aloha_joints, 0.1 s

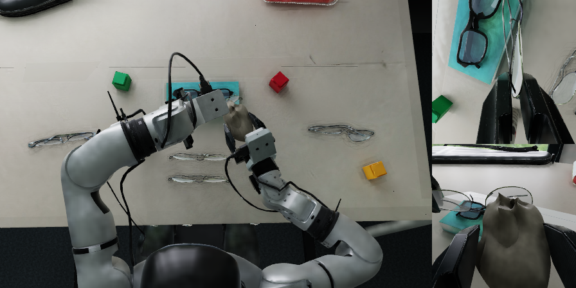R joints -24 -62 44 -33 60 4 -30, 316 -73 114, 86 45 -22, 46 -89 -1, 54. L joints -107 33 -84 13 -79 75 -10, 326 30 108, 29 -10 -95, -88 -41 -23, 7. Camera 128 -21 861, 18 -1 -98, 3 -100 1
[-1.861, 0.577, -1.459, 0.225, -1.383, 1.302, -0.180, 0.08, -0.419, -1.089, 0.760, -0.574, 1.054, 0.070, -0.530, 0.66]

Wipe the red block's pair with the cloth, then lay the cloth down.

[-1.863, 0.580, -1.466, 0.227, -1.362, 1.291, -0.221, 0.00, -0.454, -0.978, 0.835, -0.618, 0.979, 0.137, -0.664, 0.53]
